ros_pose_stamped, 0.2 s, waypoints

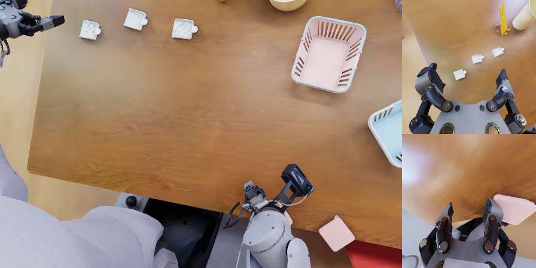R 198 -246 23, 18 29 -94, -51 -79 -34, 70. L 452 344 238, 77 -23 -59, -26 -97 3, 121. Camera 323 -276 854, -4 26 -97, 35 -90 -26
right_pose: {position: {x: 0.1981, y: -0.2455, z: 0.0234}, orientation: {x: -0.945, y: 0.277, z: -0.047, w: 0.167}}
right_gripper: {position: 0.0702}
left_pose: {position: {x: 0.4522, y: 0.3439, z: 0.2378}, orientation: {x: 0.885, y: -0.109, z: 0.446, w: 0.073}}
left_gripper: {position: 0.1206}

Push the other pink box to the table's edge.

right_pose: {position: {x: 0.1924, y: -0.2553, z: 0.0235}, orientation: {x: -0.945, y: 0.277, z: -0.048, w: 0.166}}
right_gripper: {position: 0.0695}
